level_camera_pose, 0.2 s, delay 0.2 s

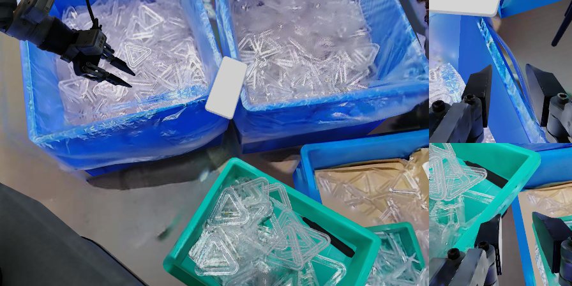R 287 655 -47, -4 65 76, 100 0 6, 28. L -192 667 433, 69 72 -9, -17 4 -98, 29. Camera 1208, 0 92 38, 100 0 0
R572664238496565576600500506028 L452667358569572491483504402029

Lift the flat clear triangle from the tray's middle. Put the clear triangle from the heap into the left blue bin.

R566664242492567574599500510027 L464666348563575480466504406029
